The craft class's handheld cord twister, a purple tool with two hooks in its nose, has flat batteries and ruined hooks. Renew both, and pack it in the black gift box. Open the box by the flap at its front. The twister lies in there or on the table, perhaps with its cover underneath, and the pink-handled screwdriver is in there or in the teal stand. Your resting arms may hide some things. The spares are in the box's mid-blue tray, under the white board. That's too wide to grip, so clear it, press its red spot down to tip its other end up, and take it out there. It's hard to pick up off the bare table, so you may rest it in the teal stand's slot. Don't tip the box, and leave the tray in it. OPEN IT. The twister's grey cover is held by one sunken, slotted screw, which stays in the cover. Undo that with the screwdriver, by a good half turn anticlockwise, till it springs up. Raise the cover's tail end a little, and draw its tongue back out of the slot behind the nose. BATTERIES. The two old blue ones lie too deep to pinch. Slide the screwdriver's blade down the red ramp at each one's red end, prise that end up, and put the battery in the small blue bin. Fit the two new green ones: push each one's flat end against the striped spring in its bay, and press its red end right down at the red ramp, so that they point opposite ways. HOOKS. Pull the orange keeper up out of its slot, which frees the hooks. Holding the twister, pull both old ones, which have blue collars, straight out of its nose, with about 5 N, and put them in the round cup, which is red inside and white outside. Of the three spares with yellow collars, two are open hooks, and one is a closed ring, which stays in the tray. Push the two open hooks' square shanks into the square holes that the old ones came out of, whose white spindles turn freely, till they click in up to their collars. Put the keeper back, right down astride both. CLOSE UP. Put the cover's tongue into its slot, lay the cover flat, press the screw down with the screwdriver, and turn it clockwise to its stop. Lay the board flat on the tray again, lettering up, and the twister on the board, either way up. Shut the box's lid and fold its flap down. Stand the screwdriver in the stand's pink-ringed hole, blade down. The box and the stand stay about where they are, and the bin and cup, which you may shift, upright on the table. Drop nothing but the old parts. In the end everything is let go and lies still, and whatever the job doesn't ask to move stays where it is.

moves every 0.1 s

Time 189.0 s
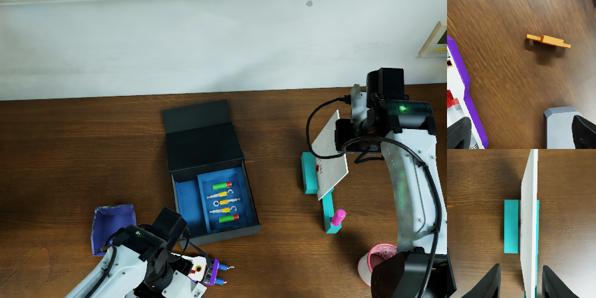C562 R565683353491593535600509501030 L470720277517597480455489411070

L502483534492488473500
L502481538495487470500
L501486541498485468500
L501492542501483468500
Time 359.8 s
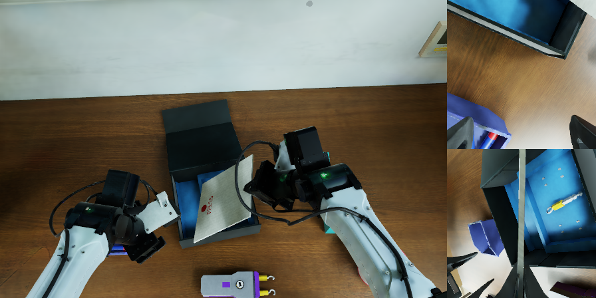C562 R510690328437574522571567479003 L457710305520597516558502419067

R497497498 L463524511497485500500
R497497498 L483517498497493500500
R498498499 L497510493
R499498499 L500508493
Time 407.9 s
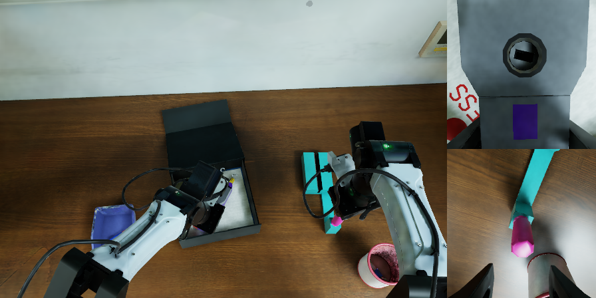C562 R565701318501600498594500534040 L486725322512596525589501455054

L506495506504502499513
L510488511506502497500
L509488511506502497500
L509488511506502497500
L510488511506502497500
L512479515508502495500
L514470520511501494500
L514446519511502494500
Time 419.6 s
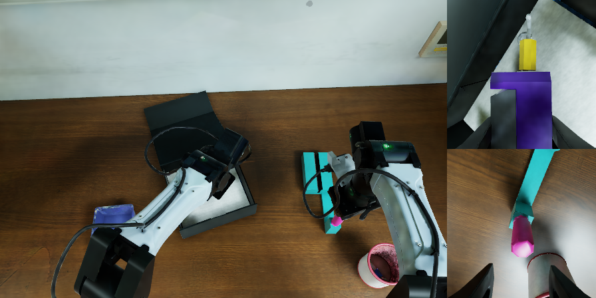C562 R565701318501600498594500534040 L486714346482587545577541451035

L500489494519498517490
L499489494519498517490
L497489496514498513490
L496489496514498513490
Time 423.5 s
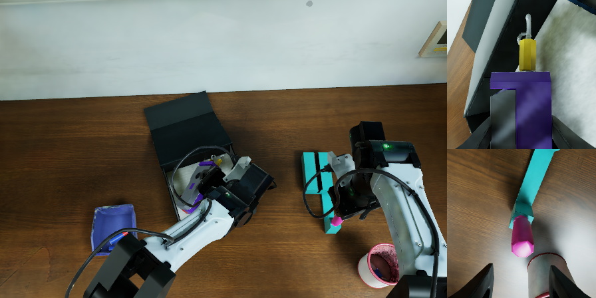C562 R565701318501600498594500534040 L487713344461563567562572468035

L502511502
L502508502
L502502503
L501502503
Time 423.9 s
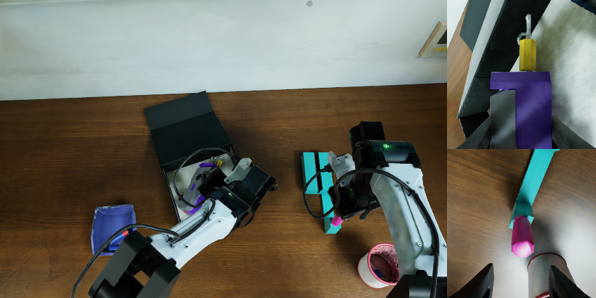C562 R565701318501600498594500534040 L487716344460563566562572469035

L501501502
L500501501
hold
hold
hold
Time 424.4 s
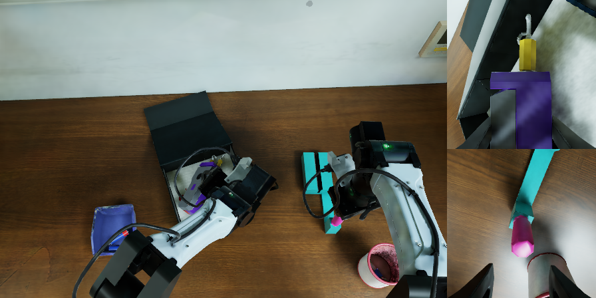C562 R565701318501600498594500534040 L487716344460563566562572469035

L500501500499500500514
L500501499499500500508
hold
L499504498
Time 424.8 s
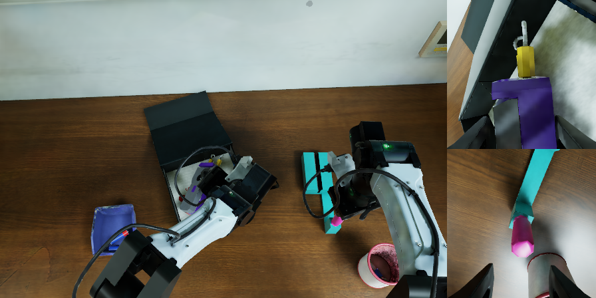C562 R565701318501600498594500534040 L488715345460563567562572470043

L499504498
L499504498
L499503498
L500503498499500500511
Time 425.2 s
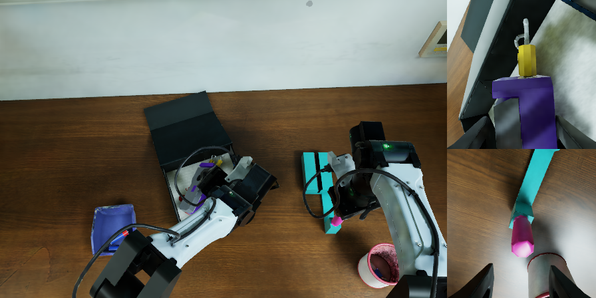C562 R565701318501600498594500534040 L488715345460563567562572469046

L500503498499500500511
L500503499499500500506
L500502499
hold
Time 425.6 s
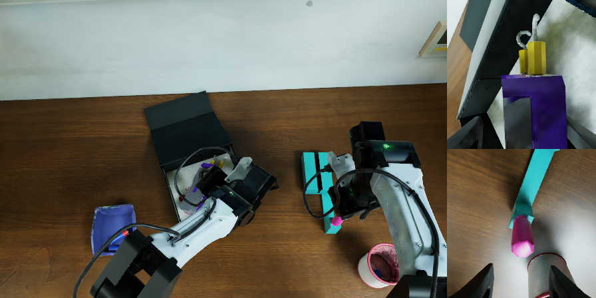C562 R565701318501600498594500534040 L488716344459563566562572469054

hold
L503500499
L506500497
L509498497
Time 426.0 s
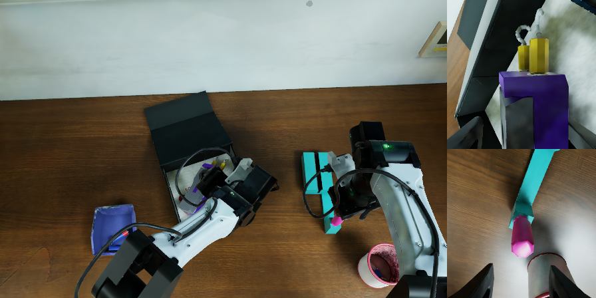C562 R565701318501600498594500534040 L488717343459564565561572468054

L511496497
L512492498
L513491498503500498500
L513488498503500498500
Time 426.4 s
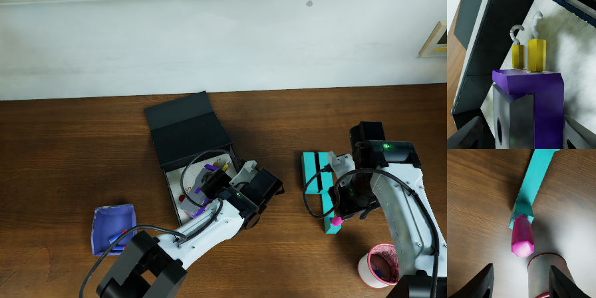C562 R565701318501600498594500534040 L490717342459565564561572467054

L513486498503500499500
L515481497503500499500
L517477497504501498500
L513469499504500498500
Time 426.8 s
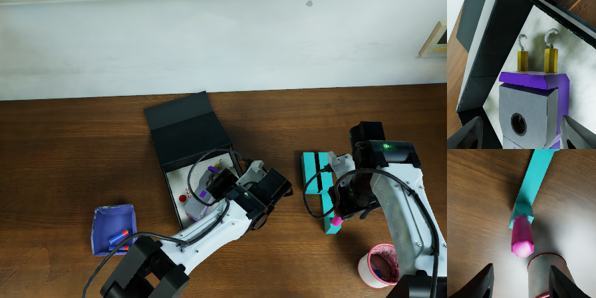C562 R565701318501600498594500534040 L494713340459565564561572466054

L509464499503499499500
L506454502504499498500
L505448504506499497500
L503460503505500497500
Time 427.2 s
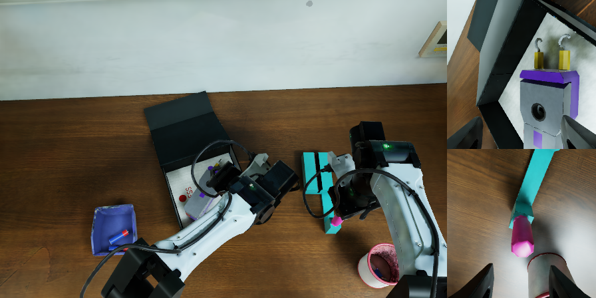C562 R565701318501600498594500534040 L495704340458565563560572465054

L503470502506500497500
L501477501505500497500
L501478500505500498500
L501478500505500498500
L501478500505500498500
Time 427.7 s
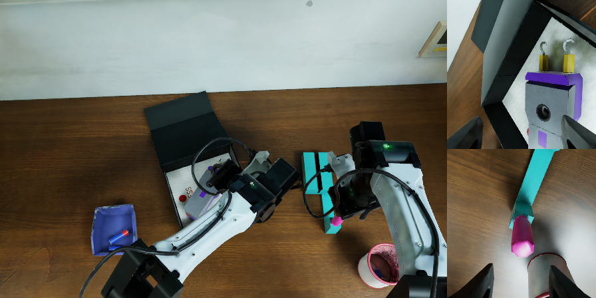C562 R565701318501600498594500534040 L495702340458565564560572466054

L501480500504500497500
L501483501503500498500
L501491501
hold
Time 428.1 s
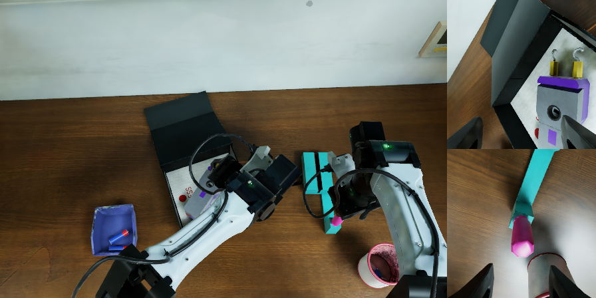C562 R565701318501600498594500534040 L496697341460563566562572469054

L500504499
L500504499
L500504499
L499504499
L500504500
L500504500
L500504500
L500503500
L500503500
L484507499496491490476
L469511499492482479476
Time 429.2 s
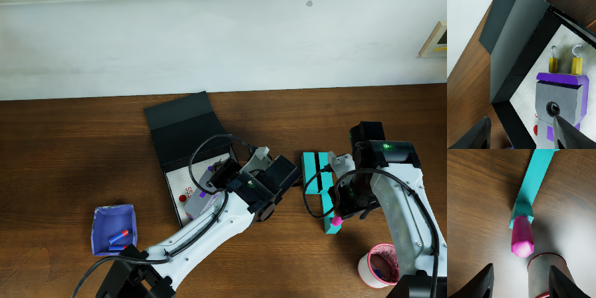C562 R565701318501600498594500534040 L494698340459566563565570469037

L459514498490474470488
L453511499490468465500
L457510496490467463500
L462512493490467463500
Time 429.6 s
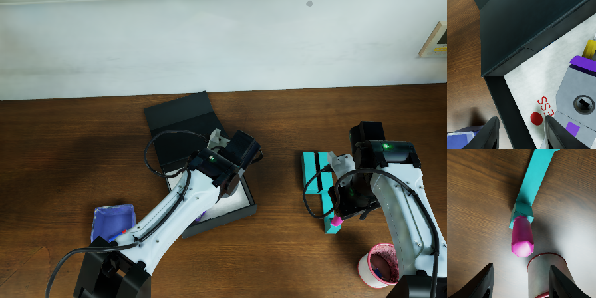C562 R565701318501600498594500534040 L478701341463582544589545490031

L465515491489466463500
L465516489488466464500
L471520489489468467500
L476523489491471470500
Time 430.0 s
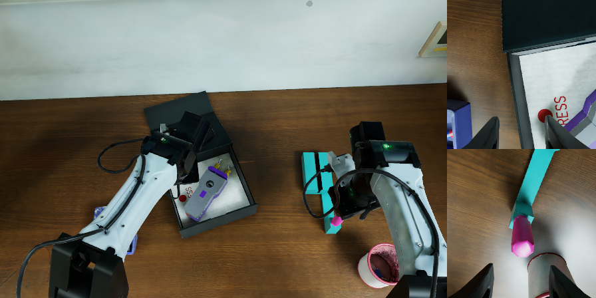C562 R565701318501600498594500534040 L465706340479594525596516522031

L490525490493482479500
L500523492496491486500
L506514494498497491500
L505508493498499494500
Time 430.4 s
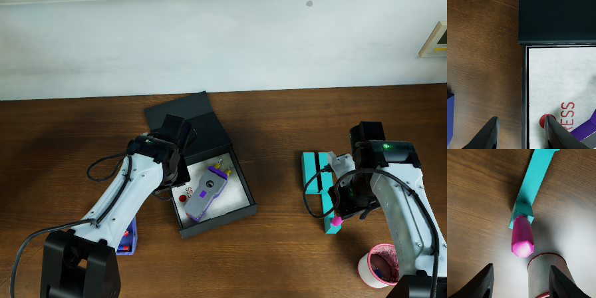C562 R565701318501600498594500534040 L462712338487597520594506534031

L503503495499499496500
L502502496499500497500
L502502496499500497500
L502502496499500497500
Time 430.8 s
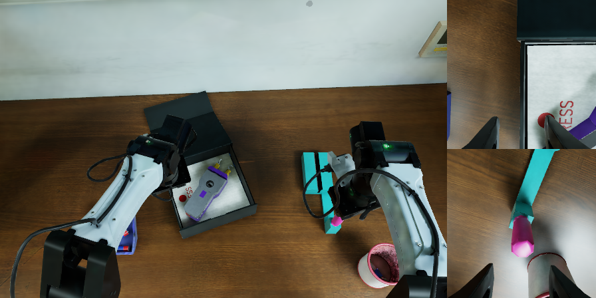C562 R565701318501600498594500534040 L463713338488597519594504534031

L502501497
L501499498
L501498499
L500498500
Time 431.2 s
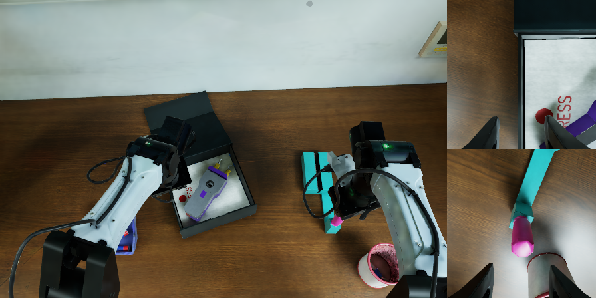C562 R565701318501600498594500534040 L464713337490598519594503534031

hold
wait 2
L499505500499500500500
L499509499498500501500
L499514499
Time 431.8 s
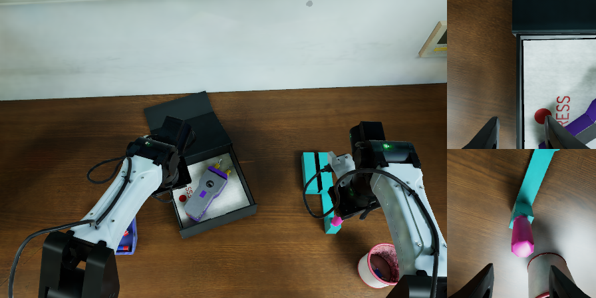C562 R565701318501600498594500534040 L464713337491598519594502534031

L498517499
L498519499497501501500
L497519499497501501500
L497519499497501501500
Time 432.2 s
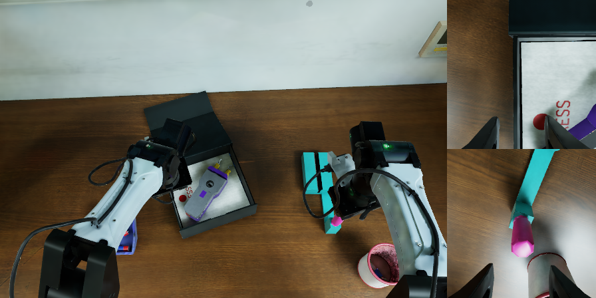C562 R565701318501600498594500534040 L464715338491597521594501534031

L496520499497501501500
L496521500
L495520500498501501500
L495518499497502502500
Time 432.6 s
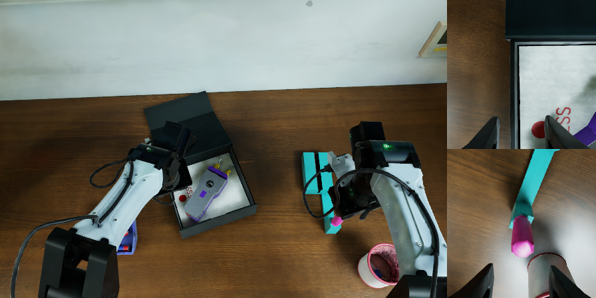C562 R565701318501600498594500534040 L464718338492597522594500534031

L495516497496502502500
L496513498497502502500
L496513498497501502500
L496513498496501502500
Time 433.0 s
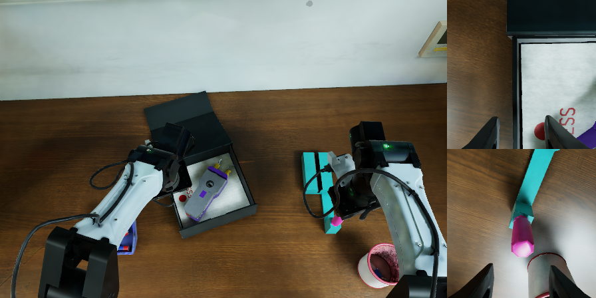C562 R565701318501600498594500534040 L464719338492597522594500534031

L496511499497501502500
L497510499497501501500
L498506499
L500502500
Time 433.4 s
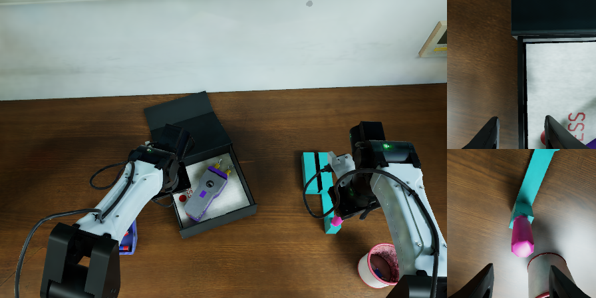C562 R565701318501600498594500534040 L463721338491598520594502533031

hold
hold
hold
hold
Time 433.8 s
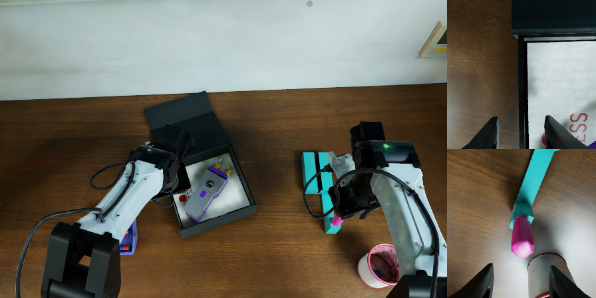C562 R565701318501600498594500534040 L463721337491598519594503533031

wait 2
L501499501
L501498501
L501498501
L501498501501500500470
L501499501501500500470
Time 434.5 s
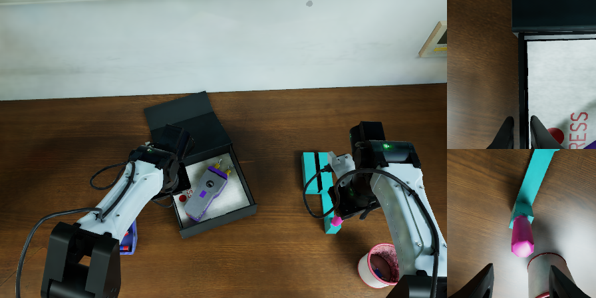C562 R565701318501600498594500534040 L463721337491598519594502533006

L500499501501500500490
L500499501
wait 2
L500499501501502501498
L501499501501504501498
L502499502501506501498
L503499502500508501498
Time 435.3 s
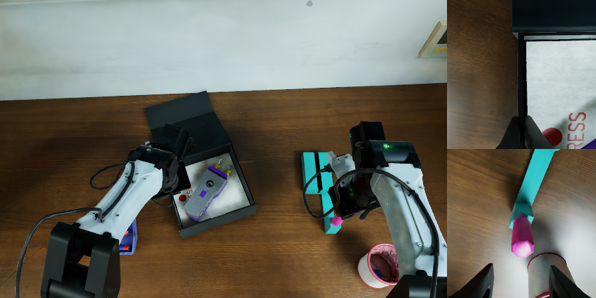C562 R565701318501600498594500534040 L463721338492598519594501533003

L503499501500510501498
L504499502500512501498
L505499502500514501498
L507499502500516501498
